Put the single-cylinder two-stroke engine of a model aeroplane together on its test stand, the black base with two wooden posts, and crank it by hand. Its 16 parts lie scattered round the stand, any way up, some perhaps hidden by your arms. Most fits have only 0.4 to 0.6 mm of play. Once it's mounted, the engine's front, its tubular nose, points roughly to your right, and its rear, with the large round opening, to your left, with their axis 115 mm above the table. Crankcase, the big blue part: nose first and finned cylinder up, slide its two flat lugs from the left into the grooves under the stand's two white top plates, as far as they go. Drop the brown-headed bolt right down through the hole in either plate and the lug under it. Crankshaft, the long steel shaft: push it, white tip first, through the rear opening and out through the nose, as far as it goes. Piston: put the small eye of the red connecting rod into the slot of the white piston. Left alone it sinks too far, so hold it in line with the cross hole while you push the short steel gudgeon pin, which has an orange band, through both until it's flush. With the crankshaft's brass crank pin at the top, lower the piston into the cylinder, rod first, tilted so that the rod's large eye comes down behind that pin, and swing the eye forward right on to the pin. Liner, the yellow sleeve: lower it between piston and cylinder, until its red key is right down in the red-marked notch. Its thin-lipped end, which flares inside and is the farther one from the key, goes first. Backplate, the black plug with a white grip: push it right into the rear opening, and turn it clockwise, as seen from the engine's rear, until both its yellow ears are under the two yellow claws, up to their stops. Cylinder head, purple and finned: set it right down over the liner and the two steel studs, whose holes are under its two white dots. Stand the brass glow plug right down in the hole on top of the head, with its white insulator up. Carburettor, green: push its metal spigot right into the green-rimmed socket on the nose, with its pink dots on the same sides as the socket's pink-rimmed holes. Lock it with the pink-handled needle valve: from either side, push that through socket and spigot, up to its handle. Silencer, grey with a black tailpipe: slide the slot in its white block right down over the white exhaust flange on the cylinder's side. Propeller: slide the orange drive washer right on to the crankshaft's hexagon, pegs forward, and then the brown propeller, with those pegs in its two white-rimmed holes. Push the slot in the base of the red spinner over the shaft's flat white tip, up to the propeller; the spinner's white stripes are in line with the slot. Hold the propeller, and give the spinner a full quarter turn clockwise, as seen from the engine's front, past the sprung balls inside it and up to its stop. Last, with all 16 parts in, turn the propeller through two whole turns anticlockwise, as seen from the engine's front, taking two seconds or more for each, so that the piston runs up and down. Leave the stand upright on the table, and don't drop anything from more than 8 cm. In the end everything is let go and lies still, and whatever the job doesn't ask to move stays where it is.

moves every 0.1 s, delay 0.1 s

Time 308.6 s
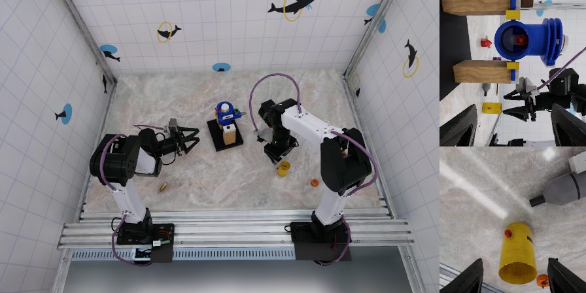C561 R548718358510598485572503569052 L473704381591505542505400502060

R513501488495499492500
R509500492497499494500
R505501494498499496500
R502501497
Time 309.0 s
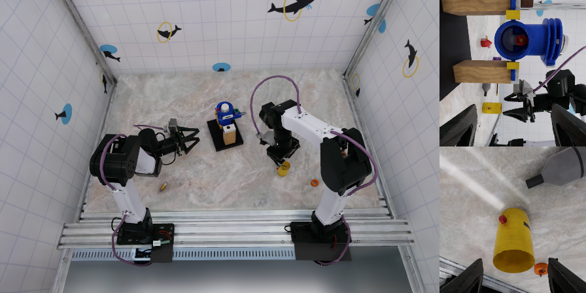C561 R551718355517597482572501569052 L473704381591505542505400502060

hold
hold
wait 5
R496498508513508499500
R493496514527516497500
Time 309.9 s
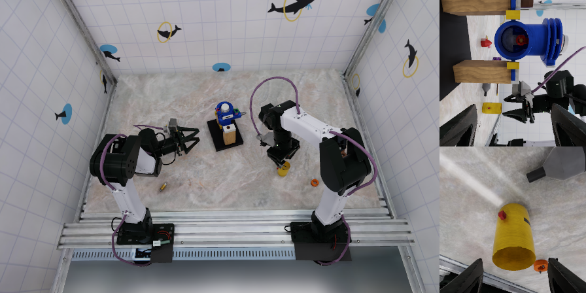C561 R552718355519596481572499569052 L473704381591505542505400502060

R492492511540522498500
R491482510550526502500
R492477510555529509500
R492478512555531515500
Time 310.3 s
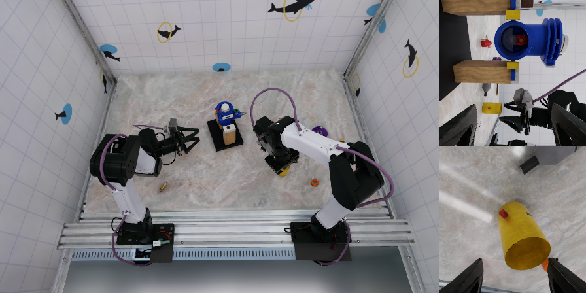C561 R551718350524597505580477555052 L473704381591505542505400502060

R493481513553533521500
R493481514552533527500
R494482512548531531500
R495483510544528534500
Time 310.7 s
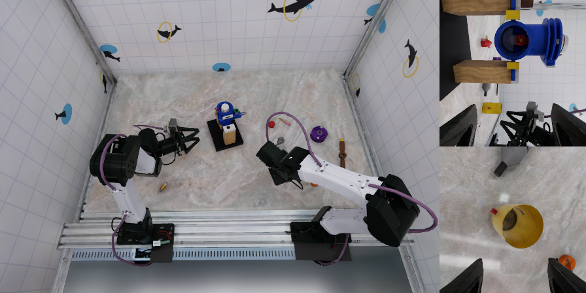C561 R553717345518589541593471522052 L473704381591505542505400502060

R495485510536522530500
R496487509529518526500
R494486513521513520500
R492484514516509515500
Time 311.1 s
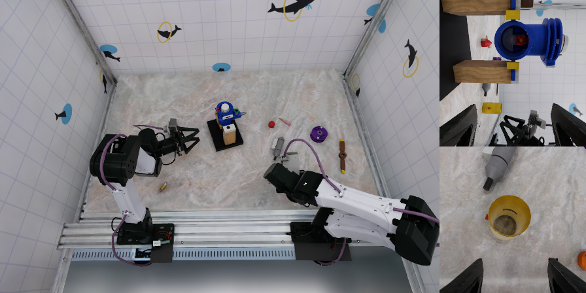C561 R554718343510579561599487500052 L473704381591505542505400502060

R491483515513506512500
R491484514511504510500
R492485513510503509500
R492486512509502508500
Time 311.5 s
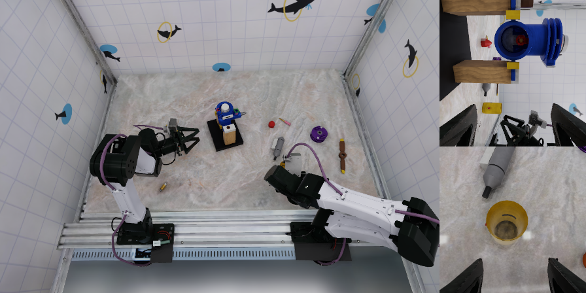C561 R554718344509576565600492495052 L473704381591505542505400502060

R493488510508502507500
R494492507505501505500
R496495505503501503500
R498498502
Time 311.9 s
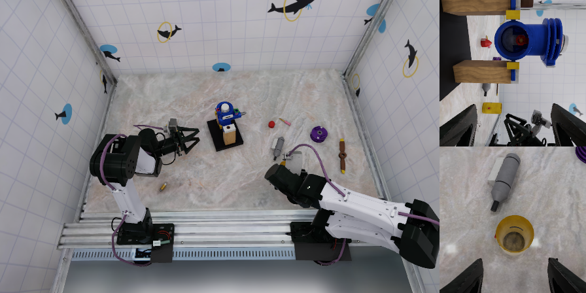C561 R553715346506572569600498493052 L473704381591505542505400502060

hold
hold
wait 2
R500505506500499500500
R500509512
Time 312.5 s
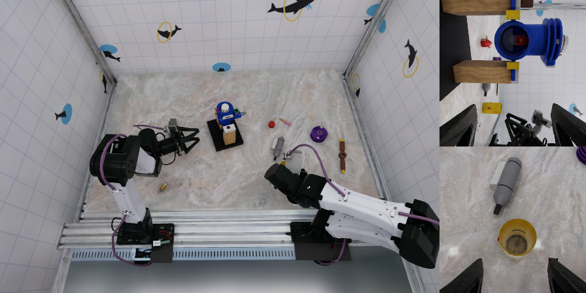C561 R552714347506571570600500492052 L473704381591505542505400502060

R499512515501498501500
R496512514500497500500
R493510512499495501500
R491507509499495501500
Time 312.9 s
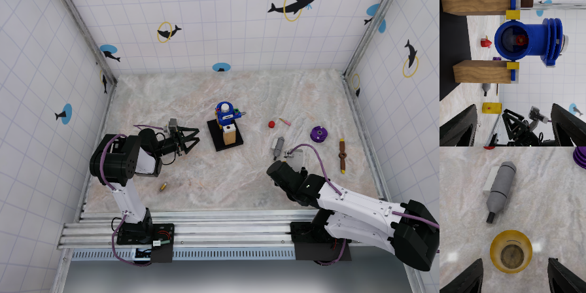C561 R554717350508569572599500490052 L473704381591505542505400502060

R494508506498495501500
R495511504497496500500
R498513503496496499500
R498513503496497499500
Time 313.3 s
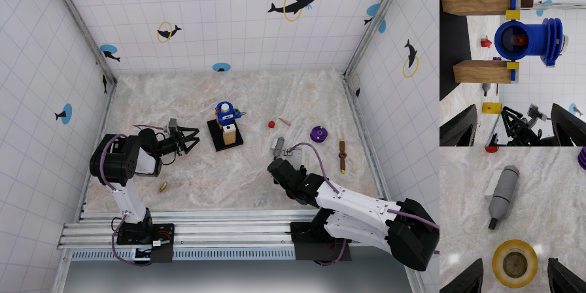C561 R554718353507569572600501490052 L473704381591505542505400502060

R497511502496497499500
R496508501496496500500
R496506500497496500500
R496505499497496500500
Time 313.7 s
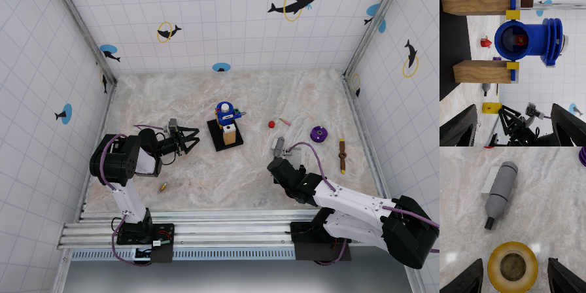C561 R554720354508569572600499490052 L473704381591505542505400502060

R496505499497497500500
R496505499497497501500
R496505499497497501500
R498503499
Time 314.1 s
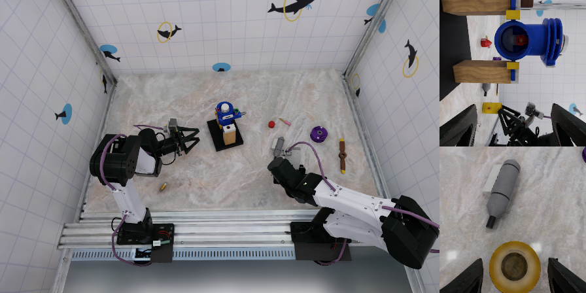C561 R553721354506570571600500492052 L473704381591505542505400502060

R499503499
hold
hold
hold
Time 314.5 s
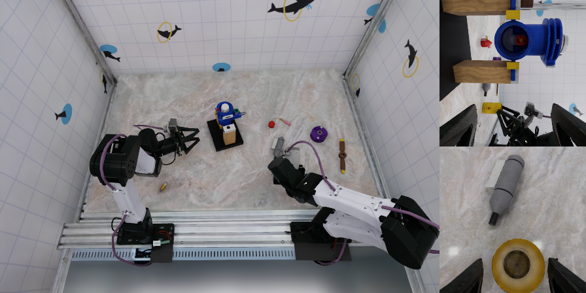C561 R553722353504572570600500494052 L473704381591505542505400502060

hold
R500499500501501500493
R500499500501501500493
R500499500501501500486
R500499500501501499486
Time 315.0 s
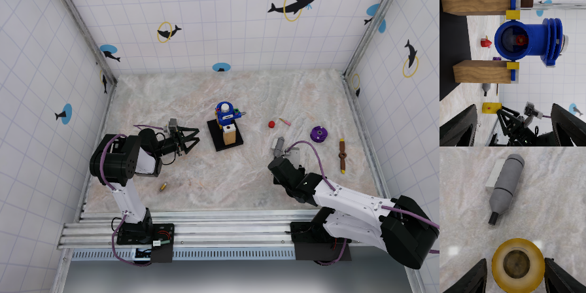C561 R553722353504572570600500494043 L473704381591505542505400502060

R500499501501501499486
R501499501500501499486
R501499500500501500493
R501499500500501500493
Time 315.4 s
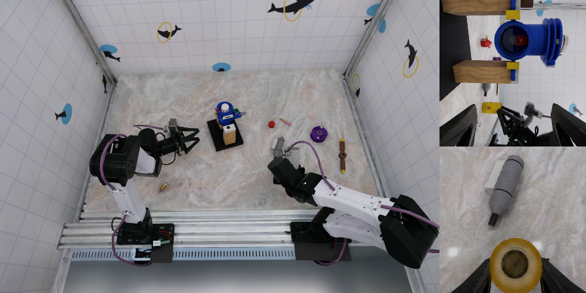C561 R553722353505571570600500493038 L473704381591505542505400502060

R501500500500501500493
hold
hold
hold
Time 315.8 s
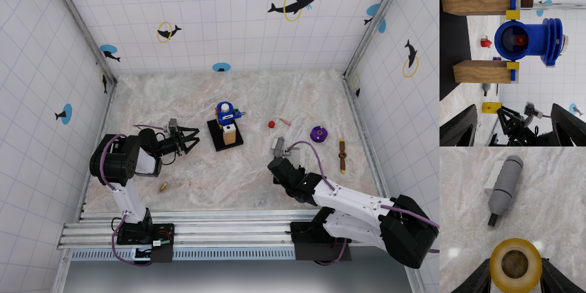C561 R553722354505571570600500493038 L473704381591505542505400502060

R498490499499498499490
R495481499499496499490
R481477500499488500490
R466475502500480503490
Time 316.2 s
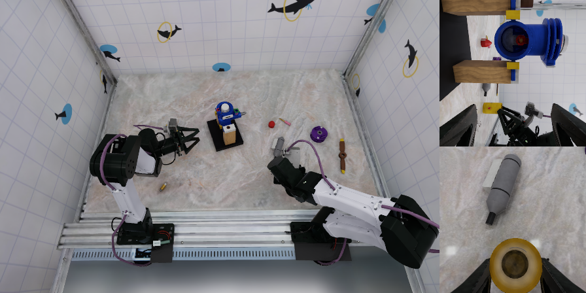C561 R553720353506572569600498493038 L473704381591505542505400502060

R447479500499469503490
R434483497498461502490
R427482496499459503490
R425480497501459504490
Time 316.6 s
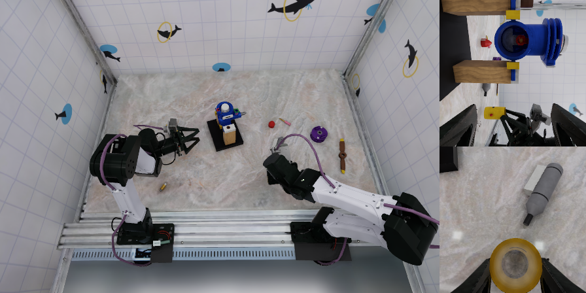C561 R542717352490575566598497518038 L473704381591505542505400502060

R436481498503466506490
R446483499505473508490
R461489500505481508490
R470493501504487508490
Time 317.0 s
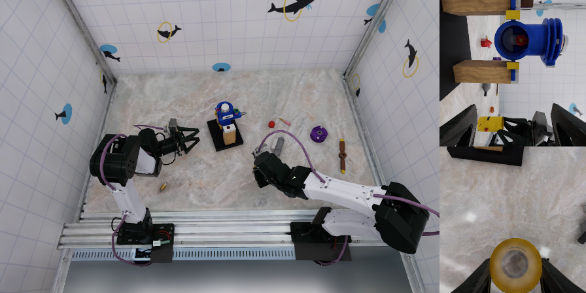C561 R528717351473576559590497544038 L473704381591505542505400502060

R477497502504491507490
R482501501503492506490
R487507499501493504490
R490510497500494503490
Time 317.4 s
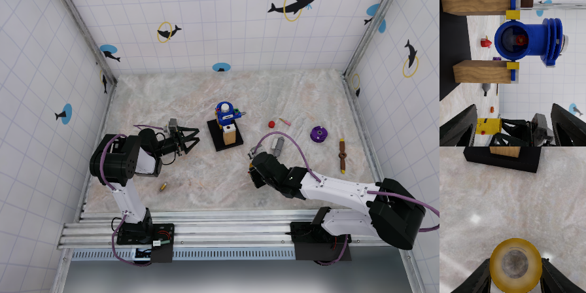C561 R524718351469575559587498549038 L473704381591505542505400502060

R490505498501495504490
R489500499501495505490
R488495500502495505490
R489495499501495505490
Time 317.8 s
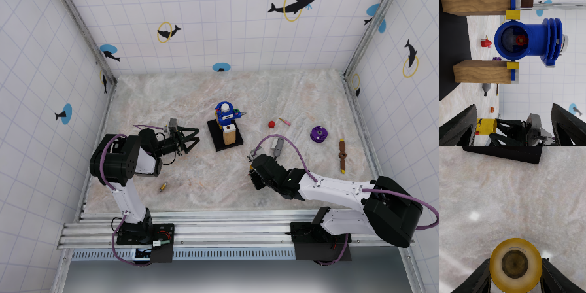C561 R525721351470576558587497549038 L473704381591505542505400502060

R489496499501495505490
R489496499501495505490
R491496499501495504490
R493496500501497503490
